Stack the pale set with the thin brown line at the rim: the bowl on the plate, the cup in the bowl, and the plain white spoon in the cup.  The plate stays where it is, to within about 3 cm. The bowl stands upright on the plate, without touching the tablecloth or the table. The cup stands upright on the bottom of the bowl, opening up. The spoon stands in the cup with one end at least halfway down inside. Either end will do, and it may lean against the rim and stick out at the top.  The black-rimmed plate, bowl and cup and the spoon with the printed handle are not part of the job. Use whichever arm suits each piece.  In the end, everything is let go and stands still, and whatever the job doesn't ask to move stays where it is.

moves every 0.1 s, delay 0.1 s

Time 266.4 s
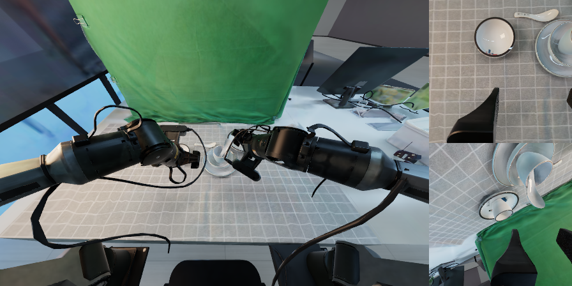C547 R531579323495571570414461533056 L474590310500590543600502497092

hold
hold
hold
hold
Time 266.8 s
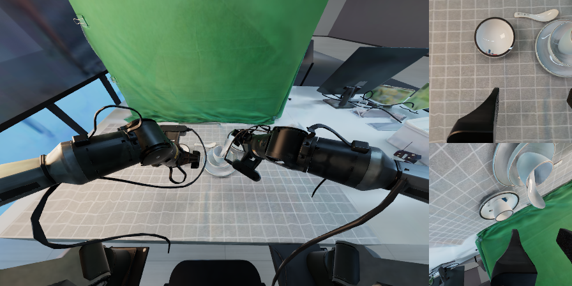C547 R531579323495571570414461534056 L474590310500590543600502497092

done
